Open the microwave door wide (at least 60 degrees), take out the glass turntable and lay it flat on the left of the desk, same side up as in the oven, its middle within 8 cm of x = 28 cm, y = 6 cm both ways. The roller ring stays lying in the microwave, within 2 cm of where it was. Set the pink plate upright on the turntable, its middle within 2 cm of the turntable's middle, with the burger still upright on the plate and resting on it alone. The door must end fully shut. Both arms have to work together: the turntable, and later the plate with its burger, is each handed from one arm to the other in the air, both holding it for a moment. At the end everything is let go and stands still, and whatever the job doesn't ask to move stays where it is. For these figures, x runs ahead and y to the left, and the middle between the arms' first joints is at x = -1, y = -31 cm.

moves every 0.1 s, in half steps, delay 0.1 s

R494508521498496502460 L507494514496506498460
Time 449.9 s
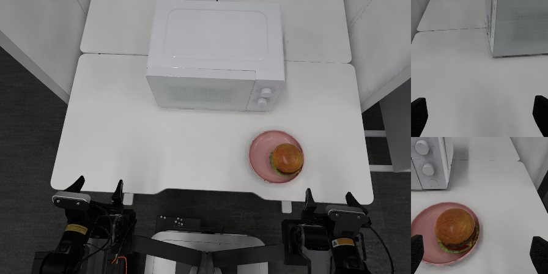C571 R582688274510550586599497490100 L427685282507547588599503490100

R489516543494494502460 L516490525490510499460
R478530580492488507460 L532480550484520497460
R470538607491484509460 L545466571482526495460
R465544619493482509460 L571458593477530494460
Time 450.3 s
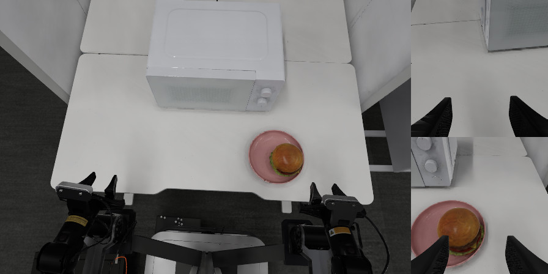C571 R580692281506554584600500494043 L430684286513555583599502483045

R461544619495482508465 L584456606475530494464
R462544611499484508481 L599460615478528498480
R464542603500486506500 L613464616480528500500
R465542597500490506500 L619470615482522501500
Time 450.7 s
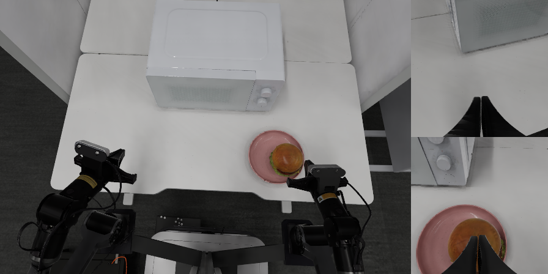C571 R574701299495559580600505503000 L443679302528567569594497466000

R465542593502492504500 L619474613484518503500
R461548595504492504500 L623480611488516503500
R457554599506494504500 L627484609490514503500
R452564606508498501500 L630490606494512502500
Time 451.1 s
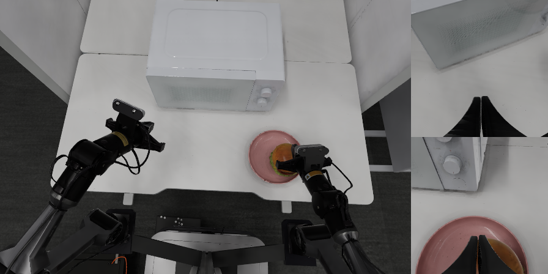C571 R567711316488561579599507510000 L466677323533577555589495454000

R448568610510500501500 L630492603496510504500
R447570616516504495500 L630496599498510504500
R441568621522506494500 L630500597498508504500
R440568615527508492500 L631508592500508504500
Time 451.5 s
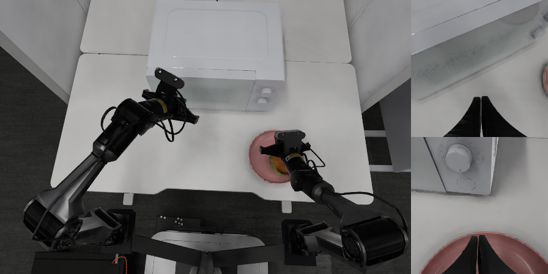C571 R559725330488561578599506510000 L485676339534578552586497449000

R444568607529510492500 L633510590502506502500
R456552582528508494500 L627514583506506502500
R467538563524506494500 L620514577506504500500
R483516537516504497500 L593514557506502500500
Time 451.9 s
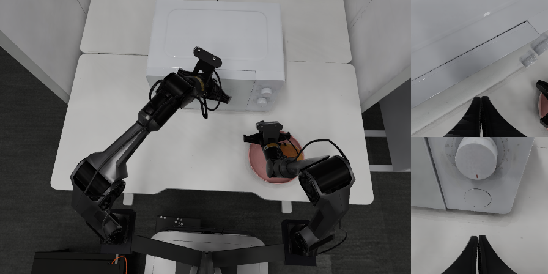C571 R550738345494552585600500506000 L506679354535578552584499446000

R492502523510504499500 L569510541506502500500
R497494512506502502500 L538506519
R497494510 L519500509
R497494508 L508496501
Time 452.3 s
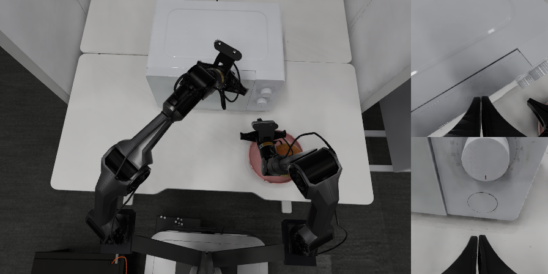C571 R549740348496549587600499505000 L517681361535577554583501444000

R499494508 L506496500
R498496506 L506498500
R498498504 L506498500
L506498498
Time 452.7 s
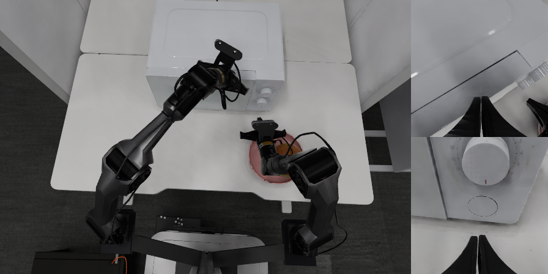C571 R549739349496547588600499505000 L517681362535576554583501444000

L504500498
hold
hold
hold
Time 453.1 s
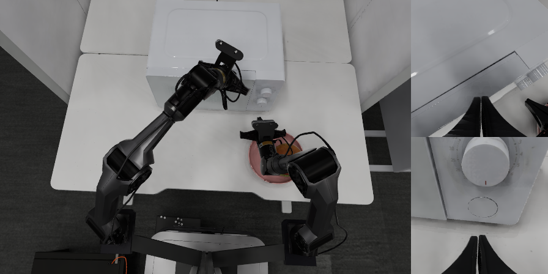C571 R549739349496547588600499505000 L517681361535576554583501444000

R501504518
R503508536
R504510548
R508512550
R507512542
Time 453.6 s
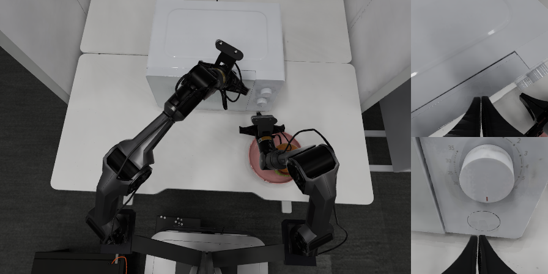C571 R548740355496545589600500504000 L517681361535576554583501444000

R505510536
R504508528496498496500
R504506526496498496500
R506502522
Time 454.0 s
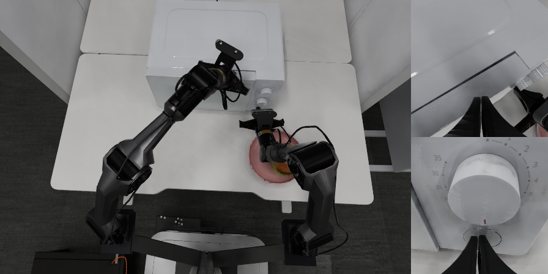C571 R548741360495547588600501505000 L517681361535576554583501444000

R507496519
R507490519
R507490517
R508488493
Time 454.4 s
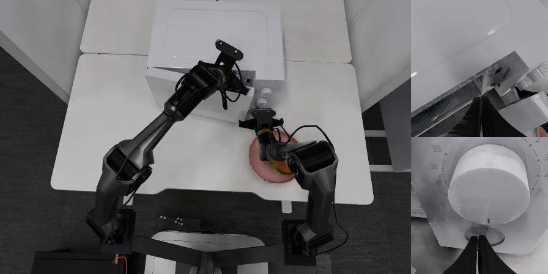C571 R548742361495549587600501505000 L517681361535576554583501444000

R506486469
R506474447501502514500
R507464427496502530500
R505454431492502549500
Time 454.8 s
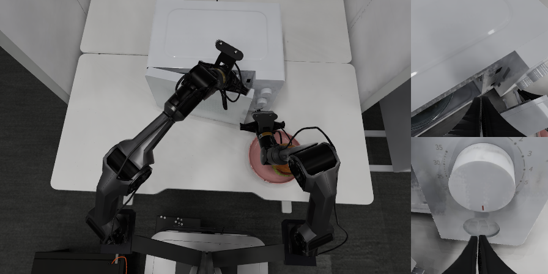C571 R549740356494548588600504504000 L517681361535576554583501444000

R502450442490500557500
R504454452488500557500
R504462452486500555500
R505474458487498543500
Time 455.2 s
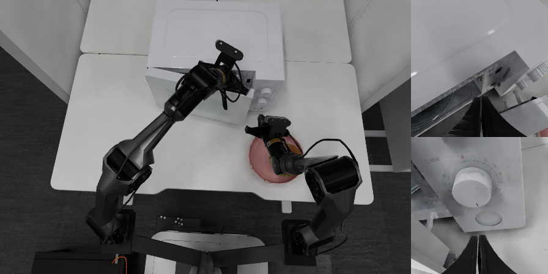C571 R549731348481546586594534503000 L517681361535576554583501444000

R503482466488498533500
R504492476493498517500
R505500484494500506500
R507504487
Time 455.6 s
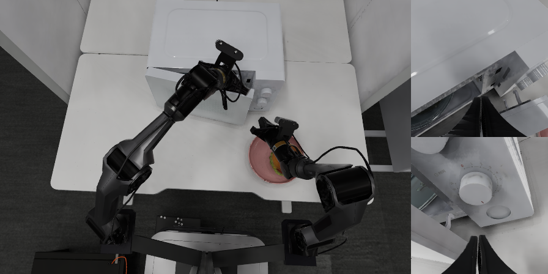C571 R548728344472545585586551501000 L517681361535576554583501444000

R507504489
R507504489
R507504489
R506502494
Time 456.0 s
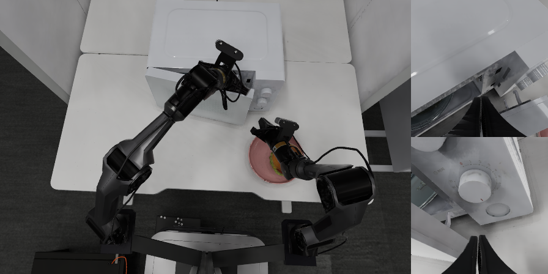C571 R549728344472546584585552501000 L517681361535576554583501444000

R504502496
R502502498
hold
hold
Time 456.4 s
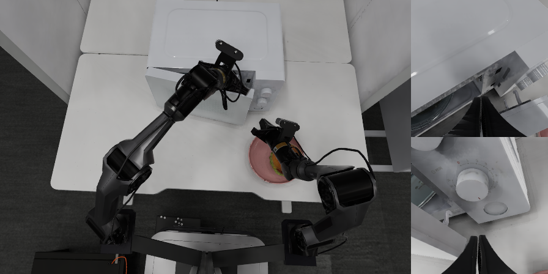C571 R549728343472546584586552500000 L517681361535576554583501444000

hold
hold
R500500500500500500531 L506516506
R500500500500500498531 L511532511
R500500500500500500520 L517548515
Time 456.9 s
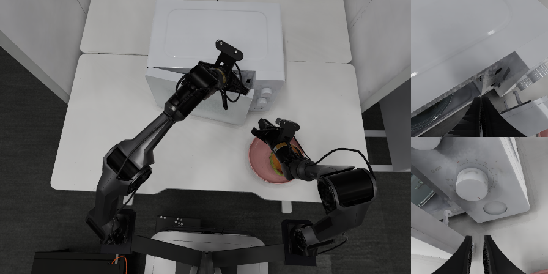C571 R549728343472547584586551500028 L518682362536576554583501444000

L519558517
L516554501
L513544481500502500500
L502524448500506498500
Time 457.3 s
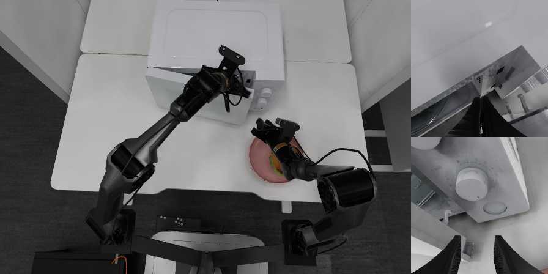C571 R549728343472547584586551500030 L520690363535576555583501445000

L492516416498510500500
L480512397496510502500
L474508394496510502500
L464502396498510500500
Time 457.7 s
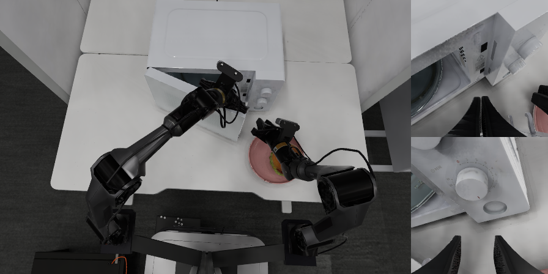C571 R549728343472547584586551500030 L518692351538576553580501441000

L459496403500510500500
L451488409502510498500
L447484412504510496500
R481498511499504508500 L446486420504510496500
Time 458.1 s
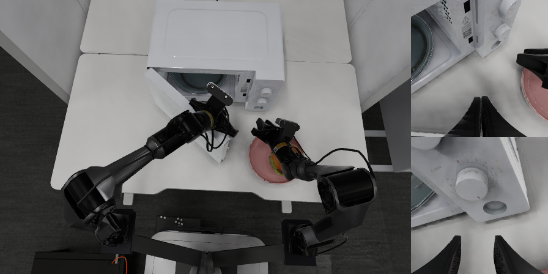C571 R549728343472547584586551500030 L511693334540577549577501436000

R462498525497508516500 L446488428504510498500
R431496543494516531500 L447490436502510498500
R412500557491524541500 L447490440502510498500
R398506562488530549500 L446492444502510498500
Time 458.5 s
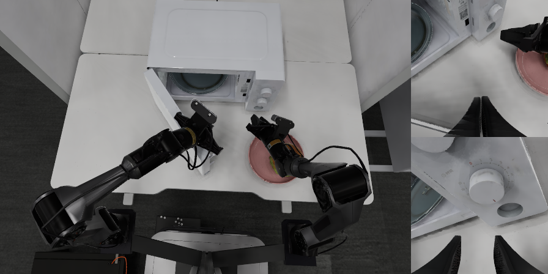C571 R542727347472544585580560496030 L501692322543576548574501433000

R395512564486534551500 L444492448500508498500
R397514564486536553500 L447492458500508498500
R398516562486536555500 L451494464500508498500
R400518562488534555500 L451496468500506500500
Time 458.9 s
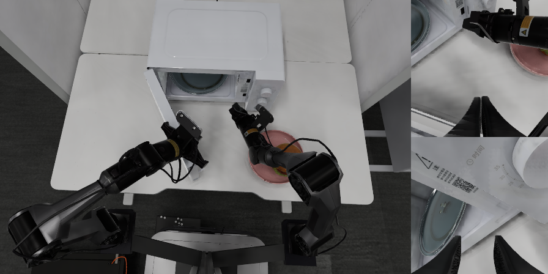C571 R525728358476542588558579478030 L492691313546575547570501429000

R400520562488534555500 L454500469498506500500
R403520541488532553500 L452502472
R405520519488528549500 L452502472496506500500
R422518500489520539500 L456502473496506500500
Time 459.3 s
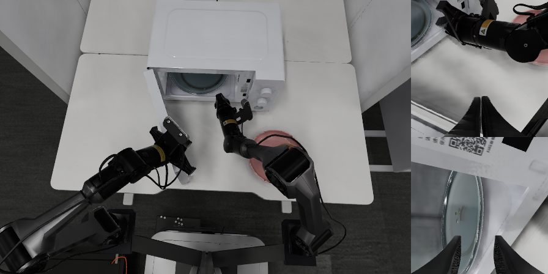C571 R510730367482539590527590466030 L485690309548575546568501427000

R437516493490516531500 L460502477498506500500
R462512495493508519500 L475502484
R480508498495504510500 L487500489
R488504499 L495500492
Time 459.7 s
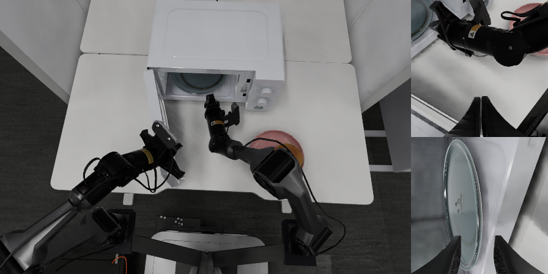C571 R502733367484540590509591461030 L479690307549575545567501425000

R488502499 L497500492
R488502499 L498500494
R488502499 L498500494
R488502499 L498500494
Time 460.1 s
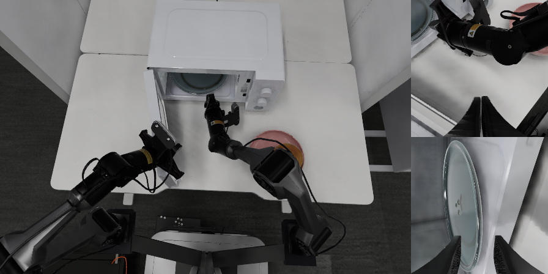C571 R502732367484541590508591460030 L479690307549575545566501425000

R492504497
R496502498
hold
hold
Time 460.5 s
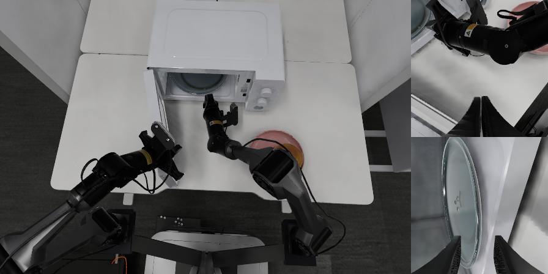C571 R500733367484541590508591460030 L479690306549575544566500425000

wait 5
R493502511
R485504519
R482506525502500502500
R482506527
R491504519
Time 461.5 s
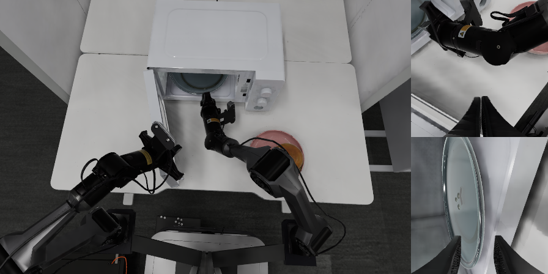C571 R497733369483540590508591460030 L479690306549575544566500425000

R499502510
R502502506
R504500504
R504500504
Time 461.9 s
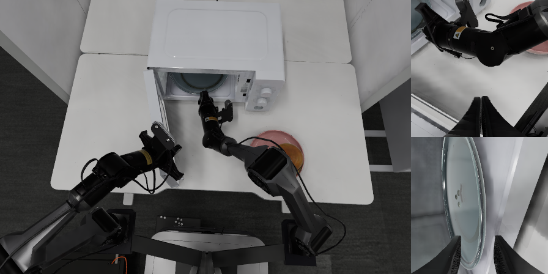C571 R496734371482540590508592461030 L479690306549575544566500425000

R504500504
R504500504
R504500502
R504500502
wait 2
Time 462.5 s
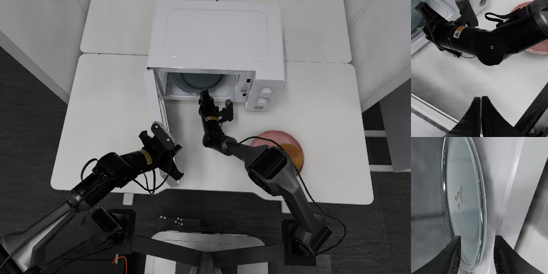C571 R496734371483540590507592461030 L479690306549575544566500425000

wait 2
R499500508
R497500514
R496498520
R496498524
R497510516
R498520506
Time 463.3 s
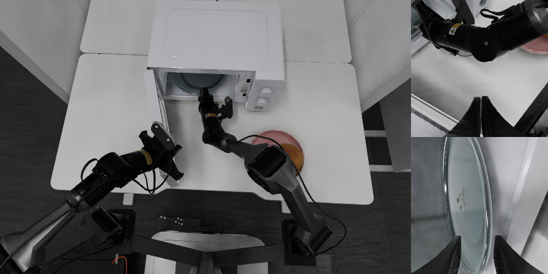C571 R496734374483540590507592461030 L479690306549575544566500425000

R498520504
R495514508
R495510512
R495510514
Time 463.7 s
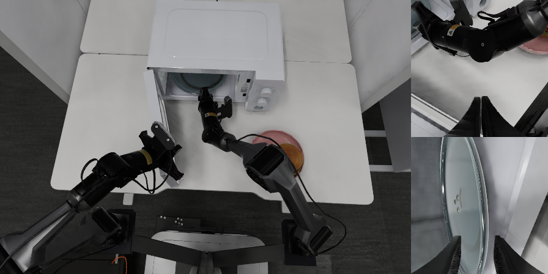C571 R495736376483540590507592461030 L479690306549575544566500425000

R497508516
R497508516
R499508510
R498508504
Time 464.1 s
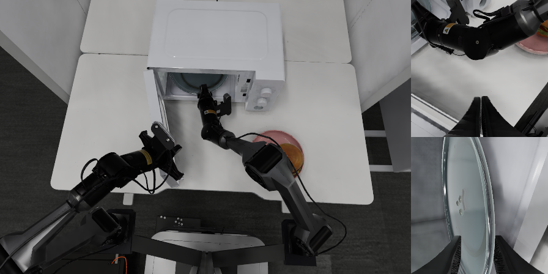C571 R495736378483539590507592462030 L479690306549575544566500425000

R500508502
R500510502
R500510502
R500508502
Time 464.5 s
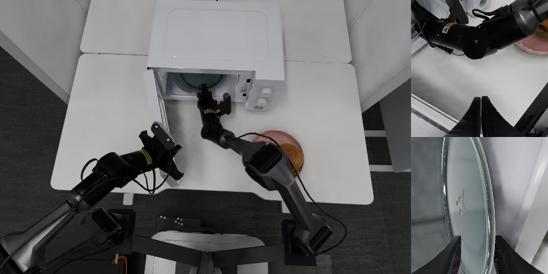C571 R494736379483539590507592461030 L479690306549575544566500425000

R500508500
R502508500
R502508500
R502508500
R502508498
R502508498
R502506498
R502506498
R502506498
R502506498
R502506498
R502506498
R500504498
R500504500498500500470
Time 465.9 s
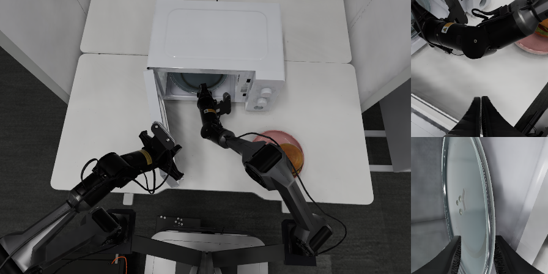C571 R494736379483539590507592461030 L479690306549575544566500425000

R500506500498500500470
R502496502500500500485
R502488502502502502492
R500488502502502502492
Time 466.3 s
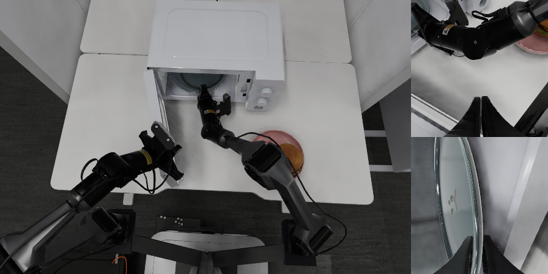C571 R494738379482541589508591459008 L479690306549575544566500425000

R500488504502500500492
R502476502
R500466502
R500458502
R500448502
R498448502508500499493
R496450504510500499493
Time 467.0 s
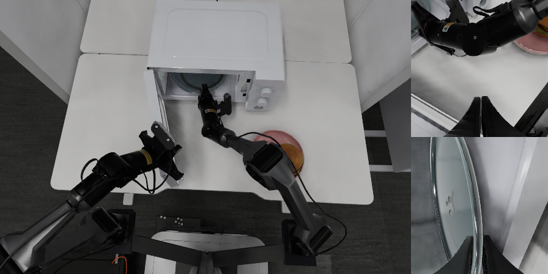C571 R495738378483545588507589456008 L479690306549575544566500425000

R496450506512500499493
R494450506512500499493
R494450506512500499493
R496450506512500499493
R496452506512500499493
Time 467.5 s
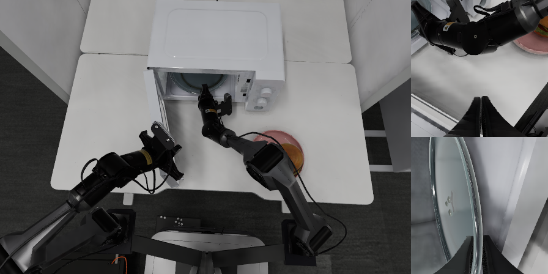C571 R495738378483545587507589455008 L479690306549575544566500425000

R497454508510500501493
R497458510510500501493
R497460510510502503493
R497464510508502503493
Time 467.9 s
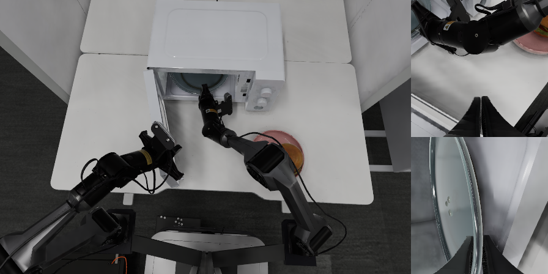C571 R496737377483545587509589456008 L479690306549575544566500425000

R497468508508502503493
R497474508508502503493
R496480506506502504493
R496488504
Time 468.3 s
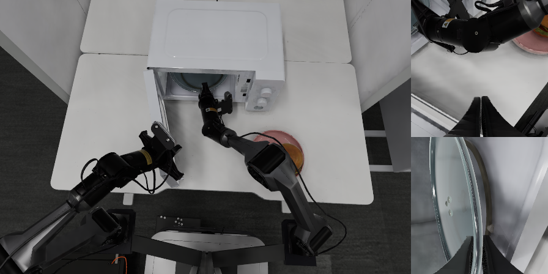C571 R496734378483543589508590458008 L479690306549575544566500425000

R496494502
hold
hold
hold
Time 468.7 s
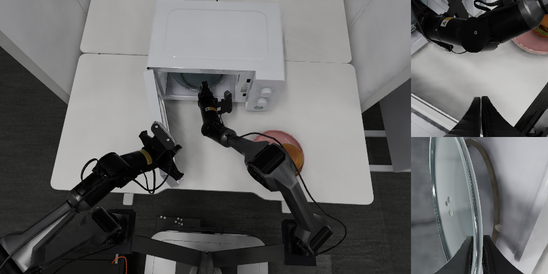C571 R495733379483542589507591459008 L479690306549575544566500425000

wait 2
R502500478500498498493 L500500500500500500540
R505500458500496498493 L500500500500500500540
R510498421500492498493 L502476500498496498528
R512498395498488500493 L502450500496494496509
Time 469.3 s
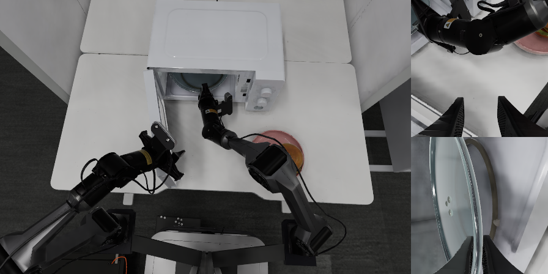C571 R496732375482541589508591459008 L479690306549575544566500425034

R513498379498486500493 L502440502491480483500
R515498375500486500493 L504444500486468471500
R523494374502484498493 L506456500479460461500
R531490373502484498493 L506464500477456458500
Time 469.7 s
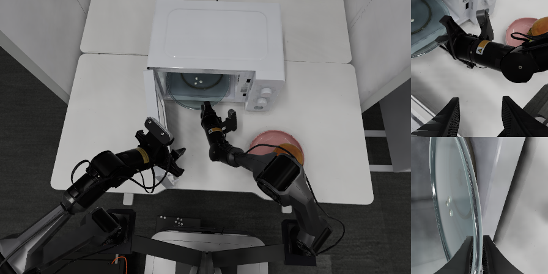C571 R497730355474542587511591459008 L479682306551573545574488434039

R551482372502480500493 L508464501477456456500
R564474369502474500493 L510462503476454452500
R581454382498468498493 L508466503476456452500
R590436395496466494493 L506470504476456452500
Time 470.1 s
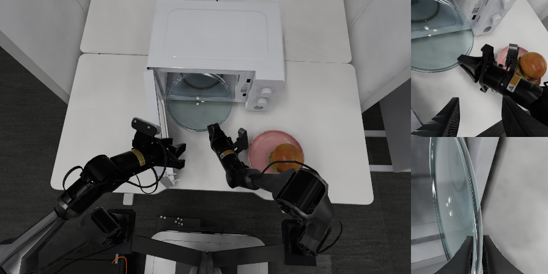C571 R504725333461543582517590461008 L479677305556567548582461458039

R587424401493466492493 L504470506476458450500
R585424403491470493493 L502470506476460450500
R574416422491478493493 L503468508476462450500
R566410443493484492493 L501468508474462450500
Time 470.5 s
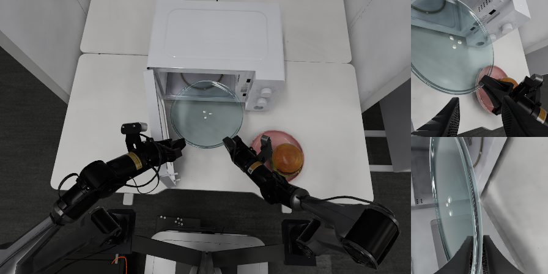C571 R516707317445543571525590465008 L480673306560559554575435486039

R546392472496492494493 L501466508474462448500
R528372496498496498493 L499468508474464448500
R511368507502500502493 L499470508476466450500
R501372508502500506493 L499470510478470451500
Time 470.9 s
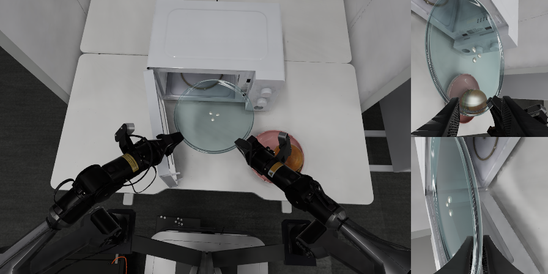C571 R522687311440545566530589467008 L479669307564551558554417514039

R496406506500502506493 L499474508483476461500
R496434504 L498478506488484469500
R496472504494502502493 L498486504495492482500
R494494502494500502493 L500490504499496492500
